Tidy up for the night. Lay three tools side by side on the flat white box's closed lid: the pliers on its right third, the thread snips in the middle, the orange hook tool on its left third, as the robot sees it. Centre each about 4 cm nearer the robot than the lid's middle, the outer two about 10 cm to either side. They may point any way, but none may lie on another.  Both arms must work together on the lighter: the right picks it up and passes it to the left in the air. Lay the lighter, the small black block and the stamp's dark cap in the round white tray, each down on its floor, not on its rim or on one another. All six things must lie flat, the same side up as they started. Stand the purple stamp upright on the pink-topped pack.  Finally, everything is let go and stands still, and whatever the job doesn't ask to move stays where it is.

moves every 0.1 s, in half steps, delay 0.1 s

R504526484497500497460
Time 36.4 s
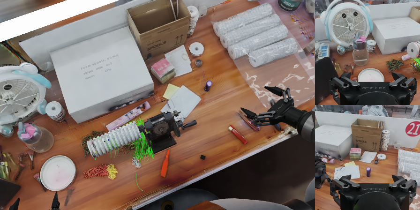C570 R566713332448556564577499564102e622674196 L414719263491559580599497514102e472666128

R507550466495500496460
R506548468494502498460
R508548469493502497469e521456485
R508556462493500495481e528450487
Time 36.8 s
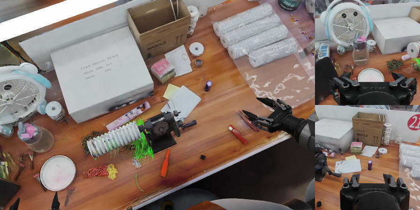C570 R567720327450559563577498563055e621671192 L414719263491559580599497514102e472666128

R507564455491498495491
R508562458491500496500
R510562459491502496500
R509560461491502495500e512470492
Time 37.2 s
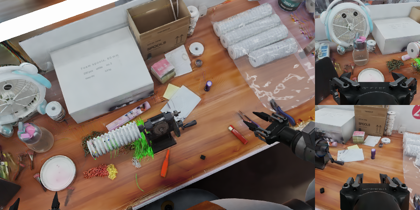C570 R568732320451563560577498564042e624664189 L414719263491559580599497514102e472666128

R507558460493502495500e517468496
R505554459493500497500
R506550464493500497500
R506538474495500496500
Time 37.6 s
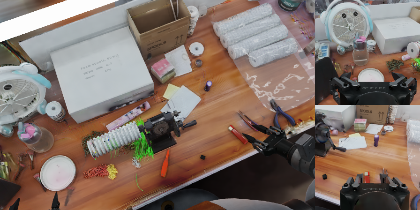C570 R570741313454567558577499563042e625659188 L414719263491559580599497514102e472666128

R504524484e513488505
R502518488e515486506
R502520484496500499500
R502522484
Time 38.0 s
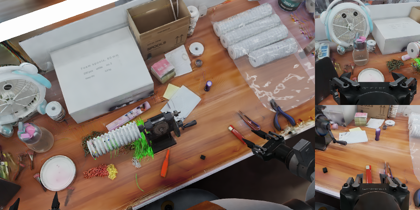C570 R570747310455569557578499563042e626658188 L414719263491559580599497514102e472666128

R502518488
R504514491
R504512491496500499500e512490507
R504512491e514490508
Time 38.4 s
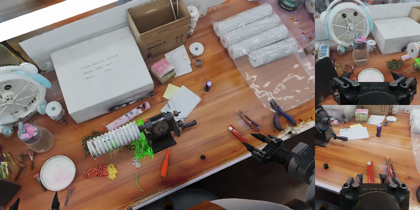C570 R571750308455570556578499563042e627657188 L414719263491559580599497514102e472666128

R502512490
R502512490
R500508494
R501504496
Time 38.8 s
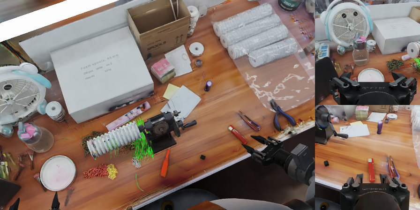C570 R571752307456571555577499563042e628656189 L414719263491559580599497514102e472666128

hold
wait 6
R499504502
R498508506
R495510509500498500500
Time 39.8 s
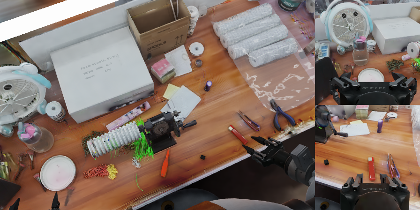C570 R571753306456571555578500563042e628656189 L414719263491559580599497514102e472666128

R495510509501496498500
R495510509
R495510509500496500500
R496508509
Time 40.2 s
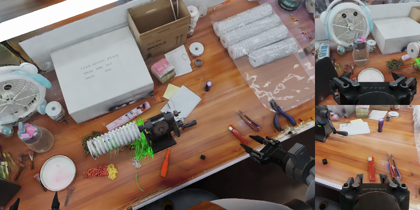C570 R571754307455571554577499564042e629658191 L414719263491559580599497514102e472666128

R496508509500496500500
R495508507
R496510505
R497512503
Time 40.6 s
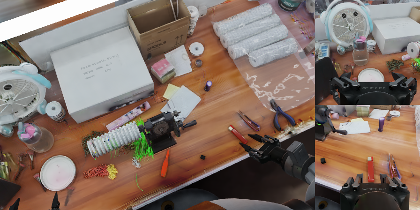C570 R570757309454571553575499566042e630660193 L414719263491559580599497514102e472666128

R497510503
R499510502
R499512502
R499512502
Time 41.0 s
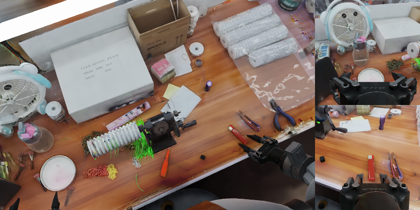C570 R570759309454571553575499566042e630662194 L414719263491559580599497514102e472666128

R497512503
R499510502
R500500500
R500500500500500500500
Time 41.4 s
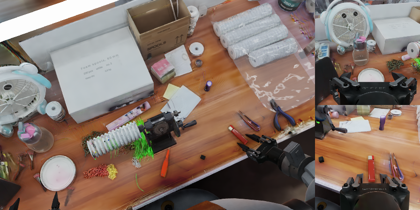C570 R569759310454570554575499566042e629663194 L414719263491559580599497514102e472666128

hold
hold
R500498500
R500496500
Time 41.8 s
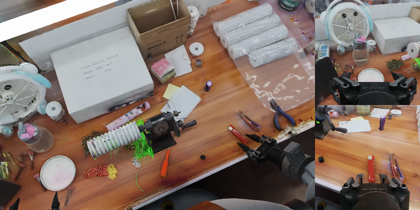C570 R569759310454570554575499566042e629663194 L414719263491559580599497514102e472666128

R500496500500500500460
R499498502500500500460
R499498502500500500470
R499496502500500500484
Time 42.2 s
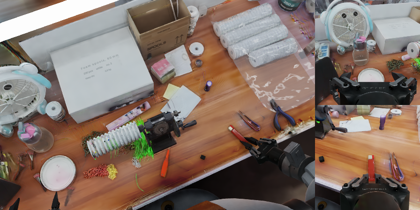C570 R569760309454571554575499566016e629663194 L414719263491559580599497514102e472666128

R499498502500500500484
R499498502502500501484
R499476502
R502458501
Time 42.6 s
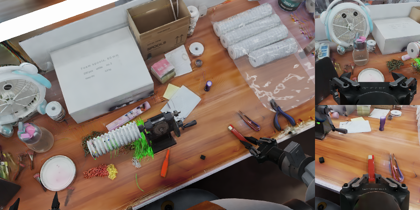C570 R569758310454570554575499566016e630662194 L414719263491559580599497514102e472666128

R500438500
R498430499
R497456501
R497484501
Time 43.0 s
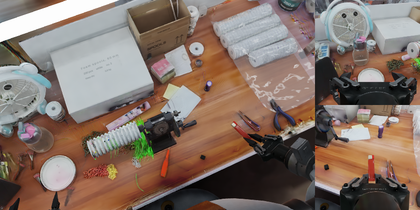C570 R570749309454570554575499566016e630657192 L414719263491559580599497514102e472666128

hold
hold
R475496488497488501490
R451492477497474503490
R438488472497468503490 L508502501500504500460e475474488
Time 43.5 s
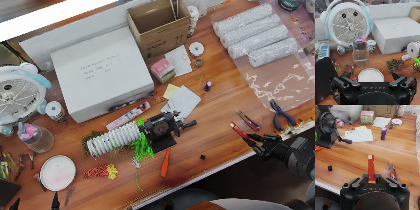C570 R566746308450571551571500570016e632656193 L414719263491559580599497514102e471665128

R436488471497466501490 L518502503498508499460e463464484
R434486472497466503490 L542510503497520497460
R434488472497466503490 L561508509497530497474
R434488472497466501490 L568512507495534496486
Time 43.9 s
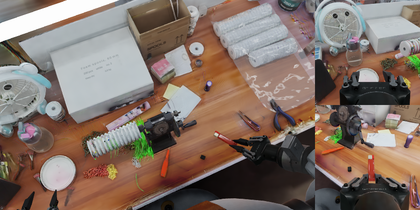C570 R554744301439571535553503585016e640656203 L420719265500559580600496504056e464660126

R434488472497466501490 L572512509495534496494e423466498
R434486472497466503490 L570514508494534498500e419468505
R434488472495466502490 L572514507493536497500
R436488473496466500490 L572512509494536498500
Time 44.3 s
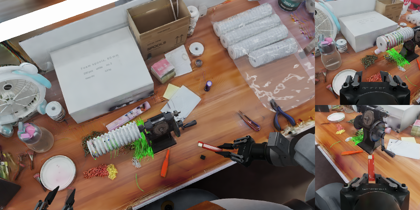C570 R543742296432571520534506594016e646659215 L433721266518562577598494482047e452655126

R436486473497466501490 L569510510494534498500
R434486472497466501490 L570510508494534498500
R436488473497466501490 L570512508494534498500
R437488473497466501490 L570512508494534498500e403484550
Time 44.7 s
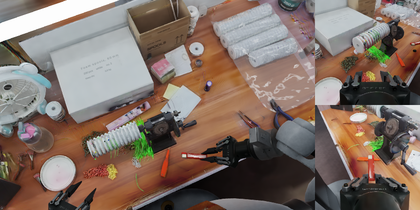C570 R528739288429571498508511599016e649666236 L449723268540564565589490455047e434653132

R439490474496466500490 L570512508494534498500e397480561
R437490475496468500490 L570512508494534500500
R439492476498468499490 L568510507494534500500
R435490475498466499490e450550596 L568510507494536500500
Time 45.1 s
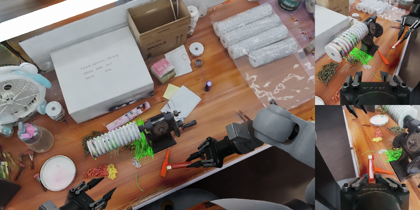C570 R516737282433571479484514598016e644675255 L464725270555566551575487435047e414651145

R435488475496466500490e440552594 L568512507494534500500
R448490484497474501490 L565512508494534500500
R459494488500482500490 L566512506493534502500e463548595
R479498494500492500490 L563516509495534502500e493586583
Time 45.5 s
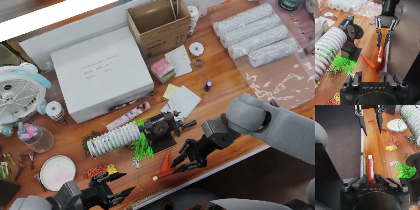C570 R506735277439570463464517592016e634684270 L479727272566568532556484419047e399652165

R492498499 L565512510496530500500
L541508510496518499500
L531510510498508499500
L525520508
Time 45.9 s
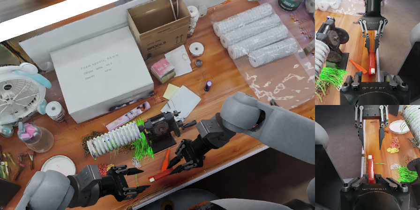C570 R504735277440570462462517591016e631686273 L489729273570569518541482411047e399666178

L529516503e502516522
Re502494511 L522516504500502500500e498508521
Re501492513 L516512502
L513510505
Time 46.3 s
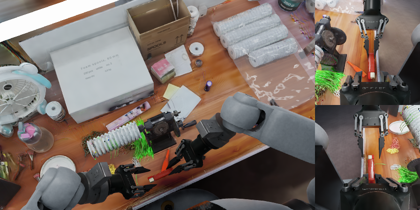C570 R504735276439570462462517591016e632685273 L494732274570569517540481410047e400670182

L511508504
L509508504500502500500
L509508504e493498517
L509508504e491496518
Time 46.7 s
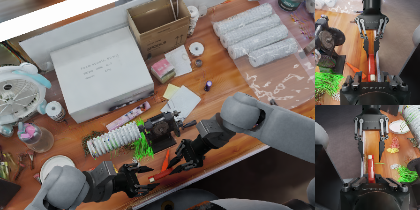C570 R504735277439570462462517591016e632685274 L497734275570569516539481410047e401672184

L506508500
L503504499498500499460
Re500496511 L502502501500500500460
Re501496509 L502500501500500500466
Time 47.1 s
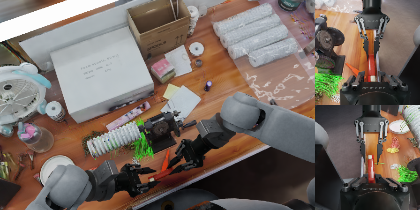C570 R504735277439570462462517591016e632685274 L498735275570569516539481410025e400672186

L502500501500500500486
L500500500500500500486
L500500500500500500486
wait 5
R500500500500500500526
R500500500500500500526
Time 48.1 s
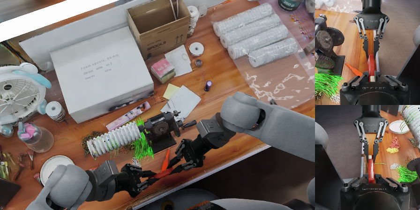C570 R504735277439570462462517591017e632684275 L498735275570569515539481410015e400672186

R498500499500500500522
R497500501500500500506
hold
hold
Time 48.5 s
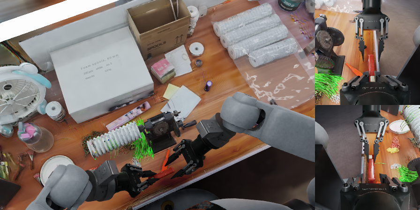C570 R504735277440570462462517591041e632684275 L498735275570569515539481410015e400672186

hold
L492500499
L484502496500496500490
L458506488502488501490
L439508480504482501490
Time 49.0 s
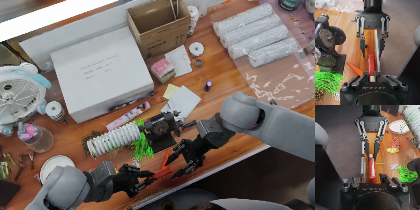C570 R504735277440570462462517591041e632684275 L495735275570569518541482411015e399669183

L438508478501484503490
R506500502500502500509 L440508479501484503490e474408466
R511502504500504500509e516482502 L434508481503482503490e472394474
R515502506500504500506e519478501 L434510476500482504490
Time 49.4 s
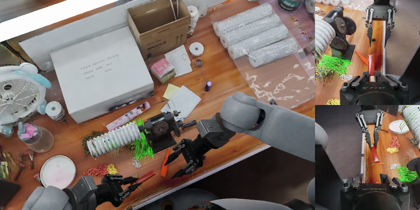C570 R504735277439570463463517591046e633683274 L482737272566569529552484416015e395652174

R537504516503512499500 L435510479501482503490
R554504527504522500500 L432510482503482503490
R562506528504522500500 L431512484500482504490
R562506528503522499500 L432512486500482504490
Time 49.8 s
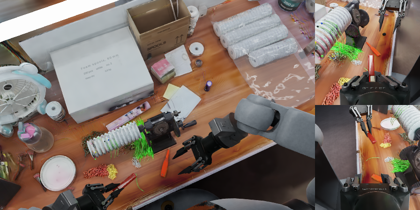C570 R511736282435570471473515595049e641675270 L468738269560570539564487424015e390630174

R567508532503526499500 L430516488501482503490
R565508532504524500500e551410473 L430516488499482502490
R562508533503524499500e542412480 L427516495500480504490
R562508539503524497500 L425516499500480504490
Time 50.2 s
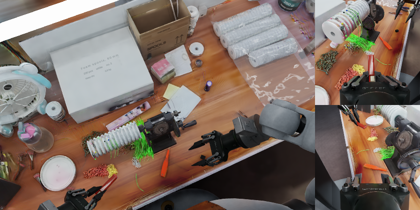C570 R523737289430570485491512599049e652660262 L454740268553570548574490433015e389616179

R558510538503524497500 L430516498500482504490
R552510542503526499500 L428516502500482504490
R550510547503526499500 L431514507501482503490
R547508555503528497500 L427514512500480504490e498490512
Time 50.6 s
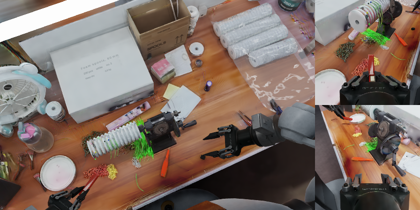C570 R533738298429571499509510599049e656650255 L441742269545570555582492443015e389611181

R541506559505528498500 L426514514500480504490e498492510
R534506562504528500500 L428512515500482504490
R530508567503528499500 L424514518502482505490
R528508567503526499500 L431512518503482503490
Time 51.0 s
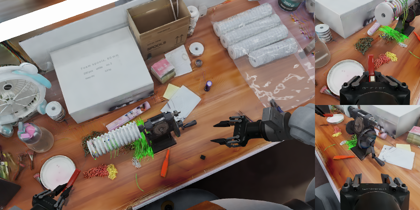C570 R541740310432572515529507596049e656651247 L426745272535571561589495455015e389610182

R520504570504526500500 L434518520501480503490
R517504573504528500500 L434526520500480504490
R512504569504524500500 L438526521502482505490
R511504566504524500500e491522512 L458536520501488503490
